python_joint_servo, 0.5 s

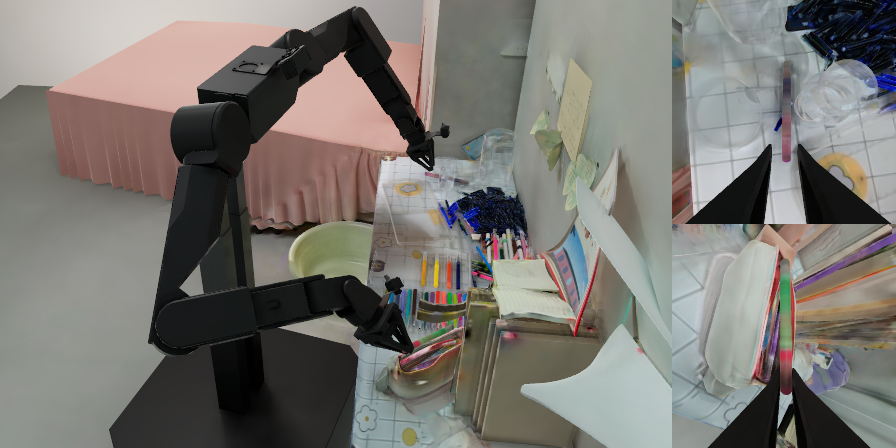R joints -13 49 38 -110 2 15 49, 535 -257 120, 76 5 -65, 63 -33 71, 12. L joints 40 -84 -96 77 94 -5 -4, 397 603 49, 50 4 -87, 8 -100 0, 27. Torso joints 60. Base. Camera 718 -1202 1067, -27 78 -56, 94 33 0
right.servo_j([-0.234, 0.847, 0.658, -1.912, 0.031, 0.259, 0.854])
right.gripper.move(0.012)
left.servo_j([0.695, -1.468, -1.676, 1.344, 1.647, -0.079, -0.076])
left.gripper.move(0.027)
torso.move(0.060)
base.move(0.000, 0.000, 0.000)

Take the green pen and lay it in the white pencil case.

right.servo_j([-0.238, 0.847, 0.662, -1.896, 0.043, 0.259, 0.836])
right.gripper.move(0.000)
left.servo_j([0.694, -1.458, -1.677, 1.332, 1.648, -0.082, -0.073])
left.gripper.move(0.020)
